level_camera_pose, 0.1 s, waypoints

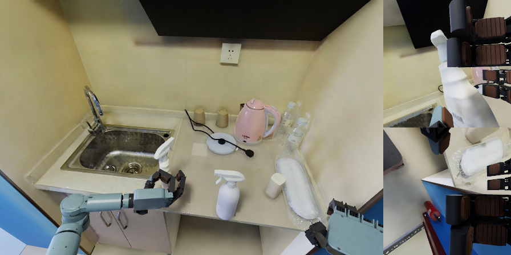R 377 542 209, 10 99 7, -86 12 -50, 85, tips -76 -61 117, -97 -158 118, -74 -171 114, -14 -81 61, 5 -92 52. L -101 556 405, -9 -9 99, 98 -16 7, 72, tips -75 69 112, -88 152 115, -65 165 113, -12 82 61, 8 92 53. Base. Camera 686, 0 63 78, 100 0 0
R594636302510599507414512450085t500500500i500500500m500500500r500500500l500500500 L475639351491491599598484507072t500500500i500500500m500500500r500500500l500500500 B500500500

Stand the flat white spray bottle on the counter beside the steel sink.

R594636302510599507414512450086t500501500m500499500 L475639355492492599598484507073t500499500 B500500499
